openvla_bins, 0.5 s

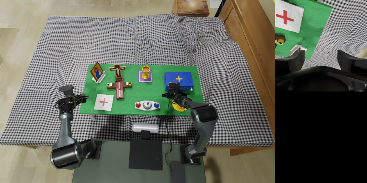R 244 6 1157, -2 -21 98, -100 1 -2, 34. L -370 48 975, -17 -4 99, -96 25 -15, 71. Camera 1347, 2 -47 -88

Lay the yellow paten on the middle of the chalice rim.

130 104 81 146 118 115 195 128 128 128 128 128 128 211
